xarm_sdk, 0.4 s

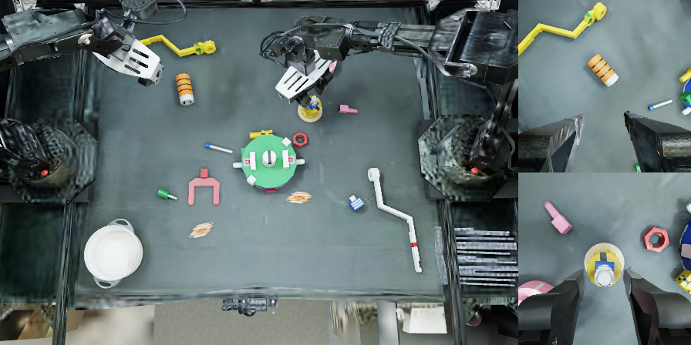R 135 -126 67, -18 -17 -97, -71 71 1, 40. L 142 225 181, 15 -25 -96, -51 -85 14, 40. Camera -264 -1 990, 24 0 -97, -1 -100 0
right.set_servo_cartesian([135.3, -126.3, 67.1, 179.6, -14.1, -135.0])
right.set_gripper_position(508)
left.set_servo_cartesian([142.4, 224.6, 180.9, 171.7, -14.6, -28.8])
left.set_gripper_position(512)

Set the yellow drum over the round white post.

right.set_servo_cartesian([133.5, -128.1, 58.5, 179.9, -15.2, -134.4])
right.set_gripper_position(493)
left.set_gripper_position(516)
